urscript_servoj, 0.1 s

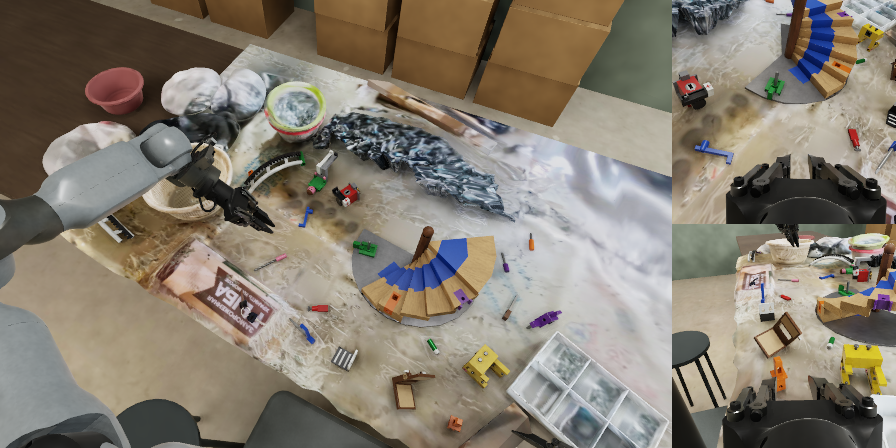R joints 44 -13 -101 95 54 17 -70, 320 -315 108, 18 85 -49, 98 -22 -2, 38. L joints 141 24 -92 -71 -60 11 67, 512 318 137, 13 -69 -71, -91 -37 20, 21. Camera 135 -39 949, 47 23 -85, 44 -90 0
servoj([0.7646, -0.2255, -1.7669, 1.6557, 0.9360, 0.2931, -1.2248]) # right
rq_move(146) # right
servoj([2.4608, 0.4157, -1.6017, -1.2466, -1.0392, 0.1989, 1.1652]) # left
rq_move(195) # left

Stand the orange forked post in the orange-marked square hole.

servoj([0.7374, 0.0290, -1.8891, 1.5575, 0.9955, 0.4757, -1.2194]) # right
rq_move(145) # right
servoj([2.4292, 0.2942, -1.6039, -1.2635, -1.0544, 0.2012, 1.2321]) # left
rq_move(193) # left
